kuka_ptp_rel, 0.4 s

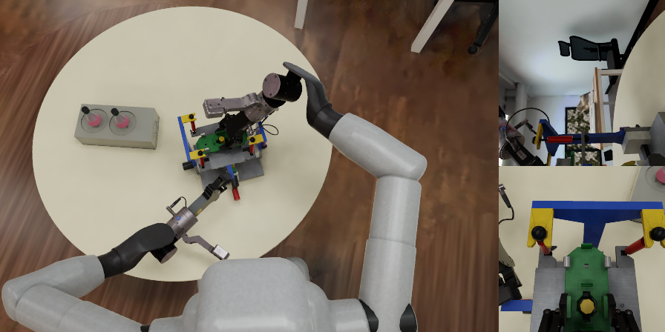R joints 93 19 -104 -60 57 15 61, 501 40 192, -10 64 -76, 99 15 0, 44. L joints -51 61 104 -110 31 12 36, 391 42 146, 63 -78 0, 0 0 -100, 24. Camera 63 -4 1176, 33 -2 -94, -11 -99 -2

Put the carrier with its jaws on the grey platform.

R: PTP_REL {A1 -0.26, A2 -0.11, A3 -0.18, A4 0.15, A5 0.02, A6 -0.30, A7 -0.23}
R: GRIP(0.0)
L: PTP_REL {A1 -0.14, A2 -1.15, A3 -0.26, A4 0.52, A5 -0.34, A6 0.37, A7 -0.53}
L: GRIP(23.3)
